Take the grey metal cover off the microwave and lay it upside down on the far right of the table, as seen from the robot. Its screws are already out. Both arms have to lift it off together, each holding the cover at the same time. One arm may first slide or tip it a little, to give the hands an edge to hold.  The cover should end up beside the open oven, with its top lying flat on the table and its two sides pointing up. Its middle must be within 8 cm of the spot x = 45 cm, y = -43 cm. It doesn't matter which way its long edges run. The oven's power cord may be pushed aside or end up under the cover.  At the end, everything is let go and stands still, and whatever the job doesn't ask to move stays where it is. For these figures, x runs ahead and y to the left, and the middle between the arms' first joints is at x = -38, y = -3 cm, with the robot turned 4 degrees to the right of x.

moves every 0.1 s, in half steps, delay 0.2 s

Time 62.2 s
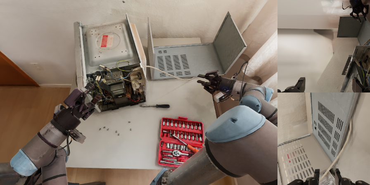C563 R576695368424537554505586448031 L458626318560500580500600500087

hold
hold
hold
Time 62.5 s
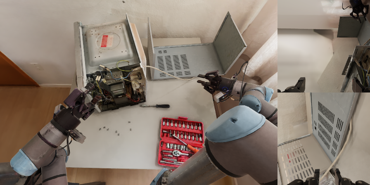C563 R576695368424537554505586449031 L458626318560500580500600500087

done
